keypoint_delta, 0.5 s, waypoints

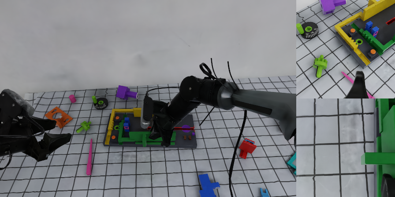R -2 501 319, -48 88 0, 2 1 100, 8. L -233 371 250, 49 64 59, 77 -1 -63, 59. Camera 577, -3 72 69, 100 4 0

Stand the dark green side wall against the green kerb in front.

R502506502498500513498499497 L500500500504500497497501503
